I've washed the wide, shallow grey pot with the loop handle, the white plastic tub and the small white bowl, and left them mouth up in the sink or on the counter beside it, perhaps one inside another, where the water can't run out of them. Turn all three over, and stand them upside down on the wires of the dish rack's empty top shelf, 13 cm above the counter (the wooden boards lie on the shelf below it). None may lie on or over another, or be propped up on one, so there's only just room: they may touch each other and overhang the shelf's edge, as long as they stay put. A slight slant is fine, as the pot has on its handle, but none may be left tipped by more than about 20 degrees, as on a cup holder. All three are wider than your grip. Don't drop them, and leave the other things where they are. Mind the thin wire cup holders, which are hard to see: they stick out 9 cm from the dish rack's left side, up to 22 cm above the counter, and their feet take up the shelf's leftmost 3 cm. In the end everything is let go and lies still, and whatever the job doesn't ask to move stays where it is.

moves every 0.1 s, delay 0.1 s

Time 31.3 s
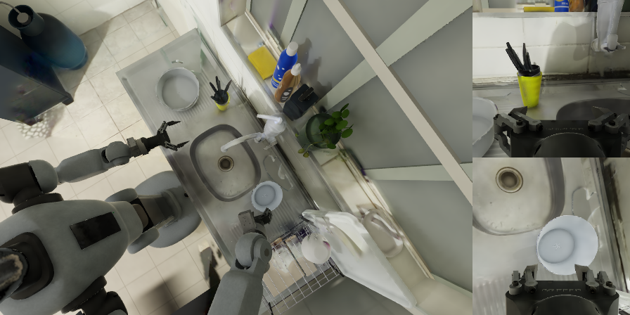C584 R526718216519596520590475535059e480594134 L444729305588525540542500409102e292705242

R493511502495497502500
R492511503494497502500
R492511504495497501500e499492530
R493509504496497501500e497491528
R497507500496498500500
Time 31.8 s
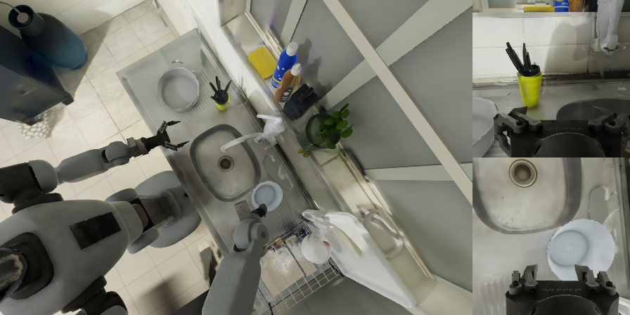C584 R522723217516598512589480541059e480591148 L444729305588525540542500409102e292705242

R497507501497498501500
R495507501497498502500
R495507502497498501500e497495522
R496506503497498501500e495494523
R499503500
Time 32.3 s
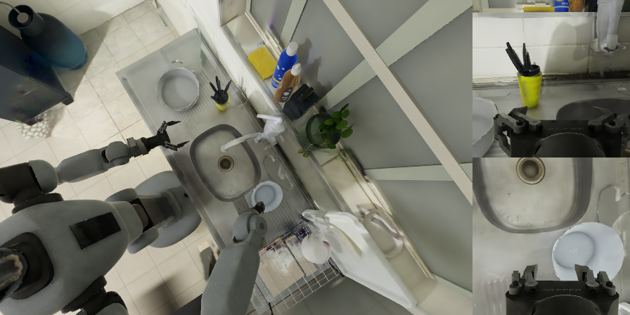C584 R520726218514599508588484545059e480590155 L444729305588525540542500409102e292705242

hold
R499502499
hold
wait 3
R497512500500501499476
R496523500500501499476
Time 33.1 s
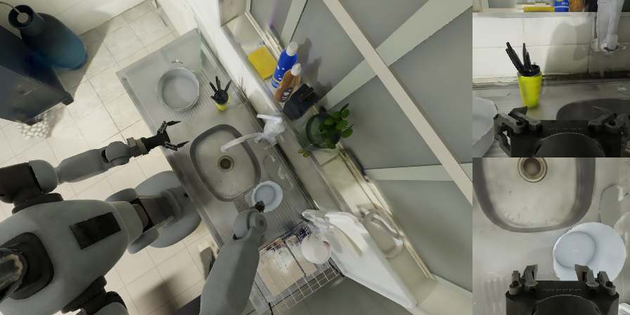C584 R521727218515599508588483544053e480590158 L444729305588525540542500409102e292705242

R495529500500500500484
R500526502
R502521503e506511513
R502511503e502505511
R503509501
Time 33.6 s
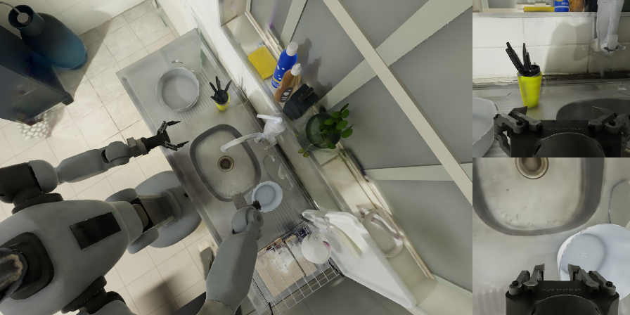C584 R520739219514599508588484544037e484596162 L444729305588525540542500409102e292705242

R504510501
R502511501
R502509501
R502508501
R502507501
